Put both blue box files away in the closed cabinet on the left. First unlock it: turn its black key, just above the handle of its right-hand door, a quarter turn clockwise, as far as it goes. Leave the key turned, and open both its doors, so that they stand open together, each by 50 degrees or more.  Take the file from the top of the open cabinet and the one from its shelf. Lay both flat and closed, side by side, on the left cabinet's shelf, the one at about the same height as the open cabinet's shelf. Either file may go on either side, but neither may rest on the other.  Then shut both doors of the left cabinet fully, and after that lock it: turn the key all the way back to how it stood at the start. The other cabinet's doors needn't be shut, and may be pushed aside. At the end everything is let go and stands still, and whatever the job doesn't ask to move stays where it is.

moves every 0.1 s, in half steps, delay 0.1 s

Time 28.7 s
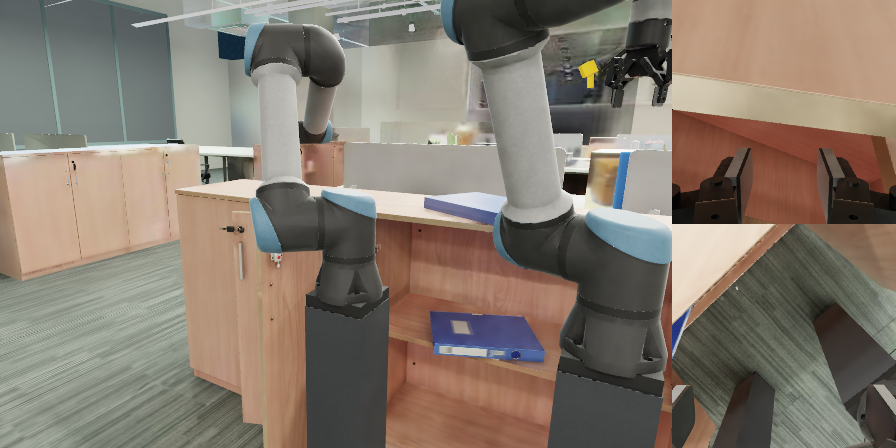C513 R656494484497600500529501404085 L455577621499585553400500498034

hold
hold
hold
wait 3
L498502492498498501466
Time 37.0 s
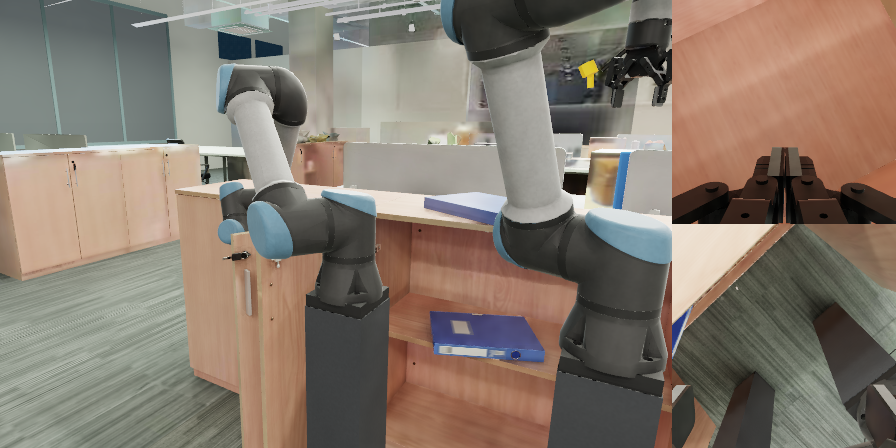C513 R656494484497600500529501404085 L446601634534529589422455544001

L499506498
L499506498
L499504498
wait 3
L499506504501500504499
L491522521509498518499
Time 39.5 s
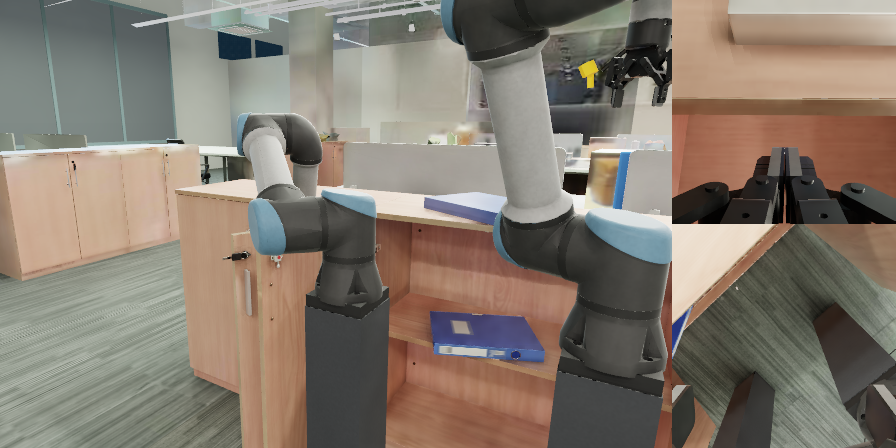C513 R656494484497600500529501404085 L435626658490500600500400500001

L470500510500472500499
L475500499500480500499
L478498487500486500499
L478498479500492500499
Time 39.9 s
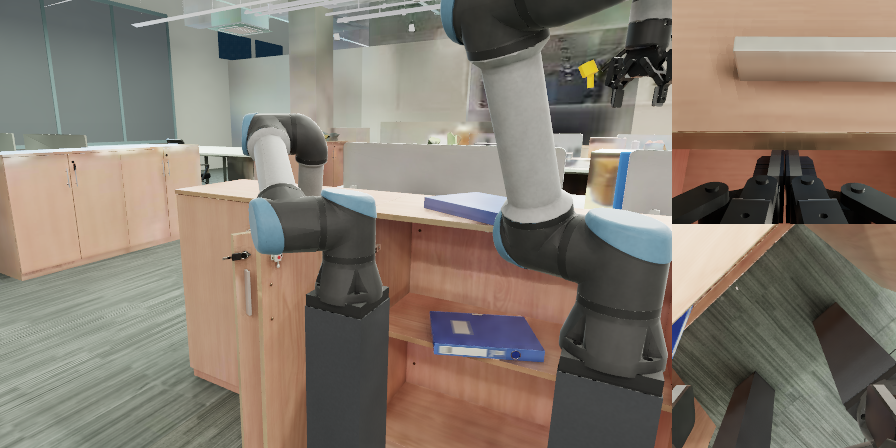C513 R656494484497600500529501404085 L430626658476500597500400500001

L479494477
L479492475
L479490475502498499499
L479490477
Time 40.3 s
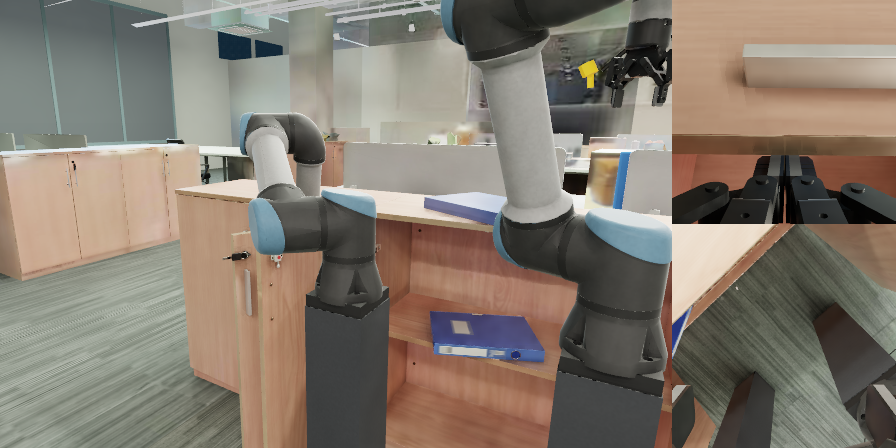C513 R656494484497600500529501404085 L427627653474501597500400501001

L479488477502496499499
L479488477
L477488477
L477488477500498500499
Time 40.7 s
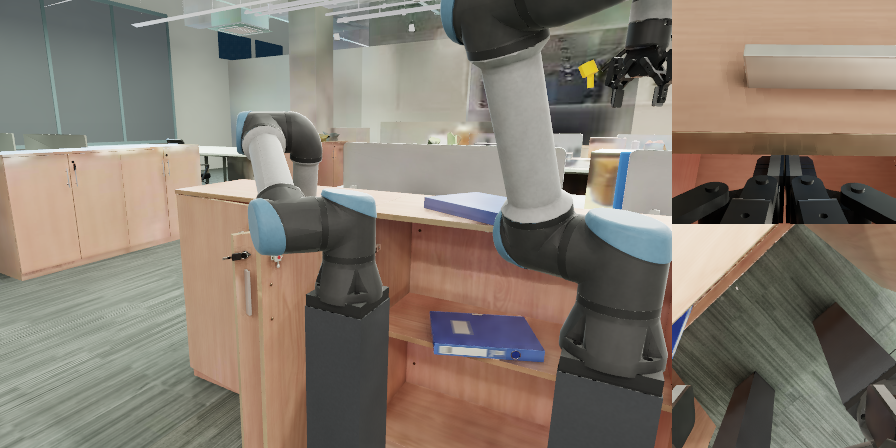C513 R656494484497600500529501404085 L423626648473501596500400501001

L477486477
L477486477502496501499
L475488478
L477488477
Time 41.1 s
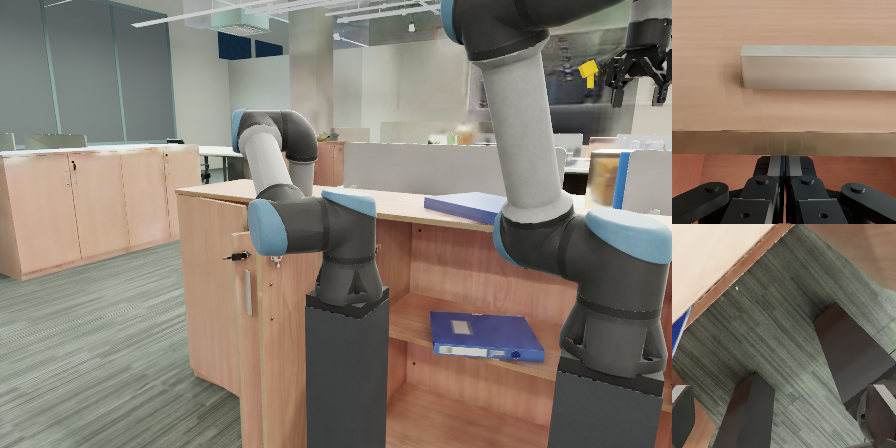C513 R656494484497600500529501404085 L420626644471500596500400500001

L475492478500498500499
L475490478500496500499
L473490478
L475488478502496499499
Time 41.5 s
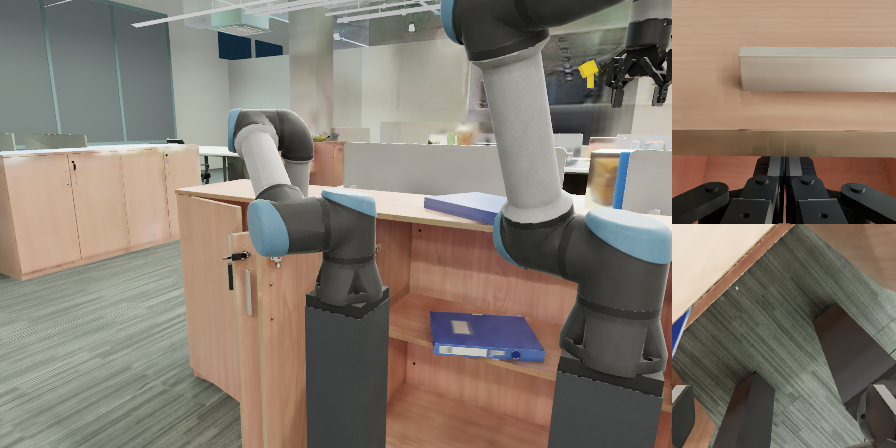C513 R656494484497600500529501404085 L416626639469501595500400501001

L476488480502496499499
L476488480502494501499
L473488478501494502499
L474488480501494502499
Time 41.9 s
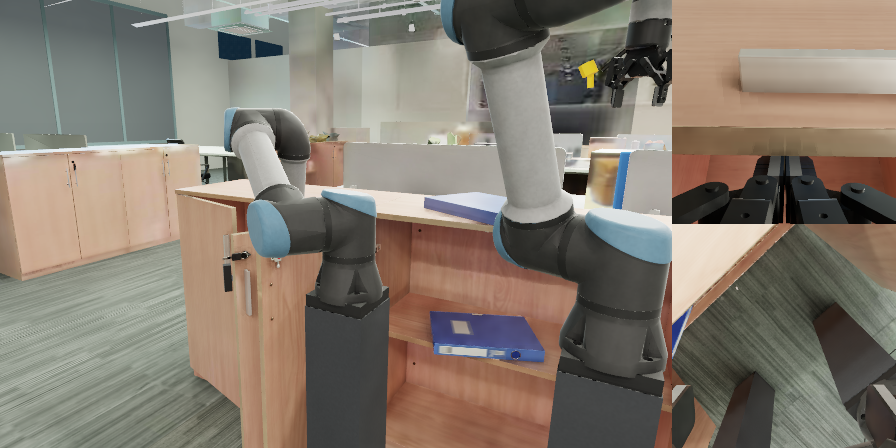C513 R656494484497600500529501404085 L412625635467500594500400500001

L472488481500494500499
L472488481502494499499
L469488479502494499499
L472490481
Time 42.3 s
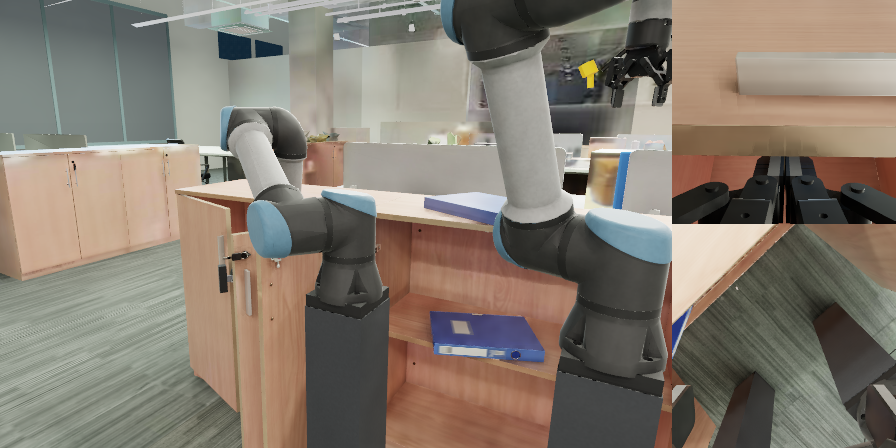C513 R656494484497600500529501404085 L407625631463501593500400501001

L472488481502494501499
L472488481502494501499
L472488481502494499499
L472490483500494500499
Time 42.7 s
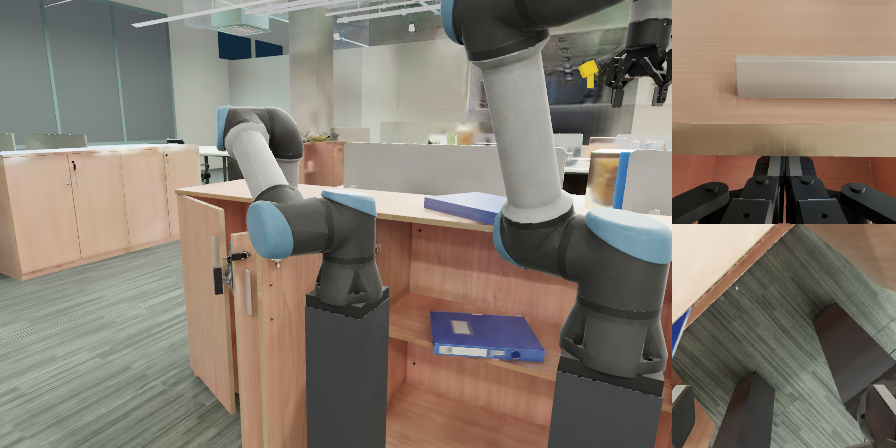C513 R656494484497600500529501404085 L403625628460500592500400500001

L471488483
L469490484501494502499
L468488482502494501499
L471488485502492501499
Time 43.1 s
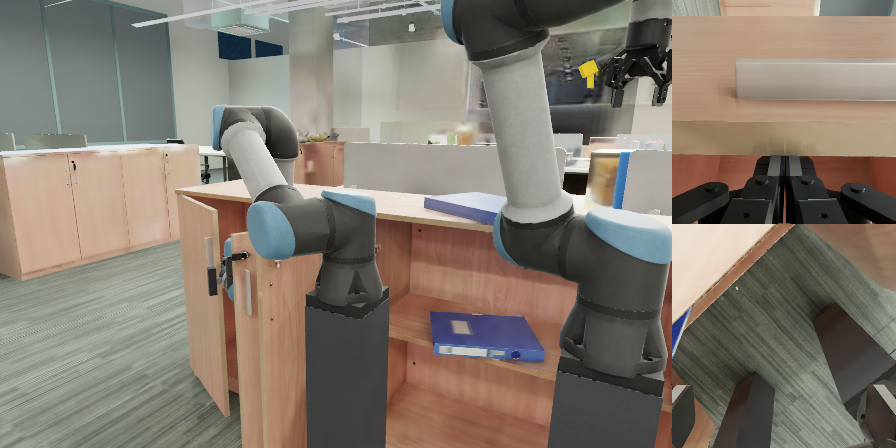C513 R656494484497600500529501404085 L398624624457501590500400501001

L469490486502494499499
L467492486500492500499
L465492487500492500499
L468490488502492501499
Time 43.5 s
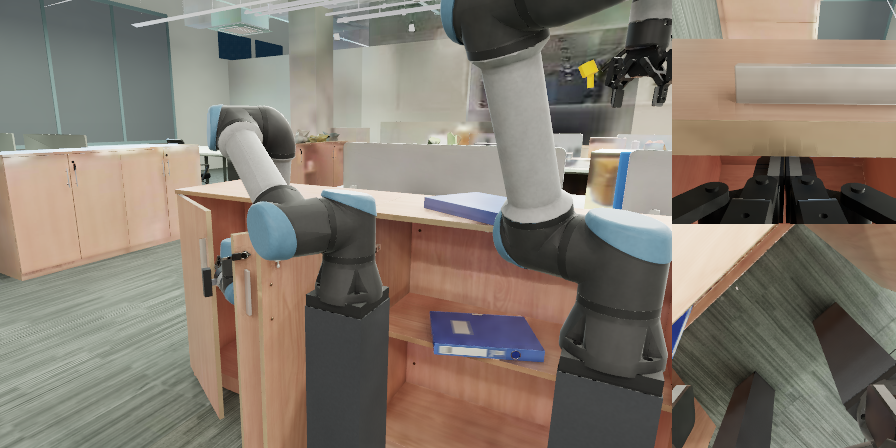C513 R656494484497600500529501404085 L393624621453501588500400501001

L466490491502492501499
L466490491502492499499
L466494489500492500499
L466494489502492499499
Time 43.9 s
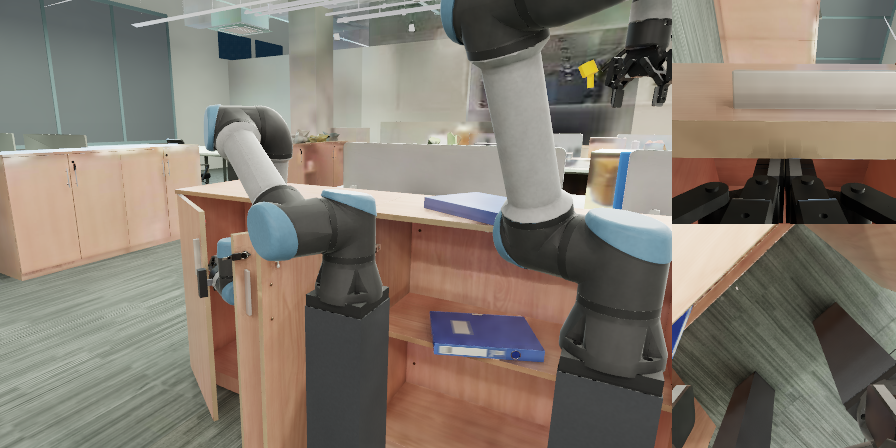C513 R656494484497600500529501404085 L388624619449501586499400501001

L466492491501492502499
L466494491500492500499
L466496489500492500499
L464494491502492499499
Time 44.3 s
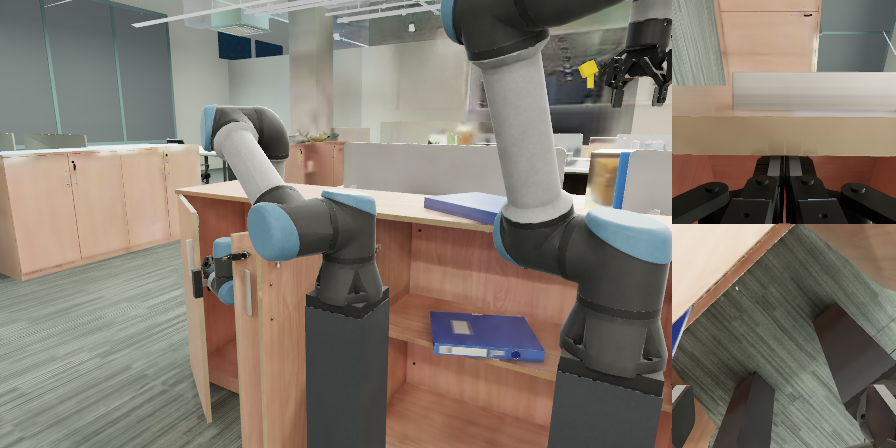C513 R656494484497600500529501404085 L382624617445501584500400501001

L464494491502492501499
L464496491500490500499
L464498491500490500499
L466498491500492500499
